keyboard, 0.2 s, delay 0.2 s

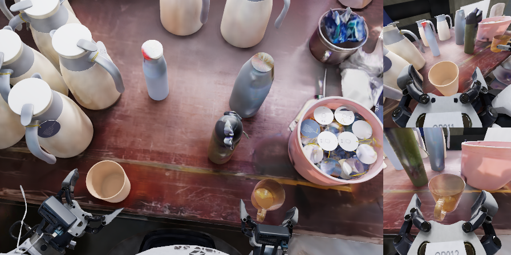R 214 814 103, 12 3 99, 99 0 -12, 125. L -178 721 122, 63 1 78, 77 16 -62, 126. Camera 874, 3 94 34, 100 -3 0

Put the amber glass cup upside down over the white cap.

R> f1 w2 L> a5 f2 s2 k1 q1 l1
